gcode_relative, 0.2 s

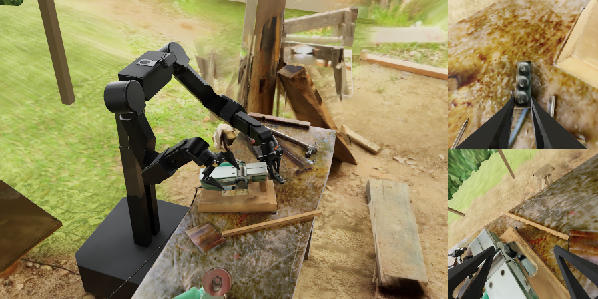R 441 -236 201, 80 -1 -61, -32 -86 -40, 99. L 546 93 14, 46 -37 -81, -63 -78 0, 28. Camera 862 -1469 1219, -28 78 -56, 94 34 0

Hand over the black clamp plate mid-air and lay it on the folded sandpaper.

T1 G91 G1 X-0.7 Y2.5 Z2.6 A-0.3 B-0.4 C1.4 S99.4
T2 G91 G1 X0.1 Y-0.1 Z7.4 A-0.1 B-0.1 C-0.1 S0.0
